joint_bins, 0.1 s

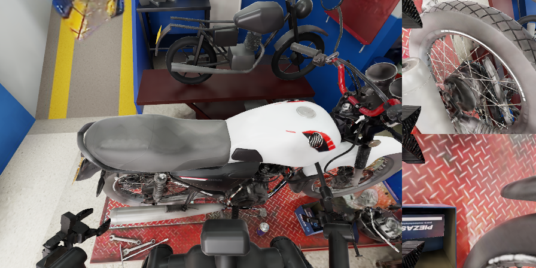R joints 28 -41 -39 -94 -9 45 51, 288 -620 186, 49 9 -87, 15 -99 -2, 105. L joints 30 36 76 -121 11 49 -92, 266 551 490, 72 -39 -57, -48 -88 1, 105. Camera -61 75 1482, 63 -3 -78, -6 -100 -1

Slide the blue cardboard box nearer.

130 128 129 129 124 127 122 255 128 128 128 128 128 128 128 255
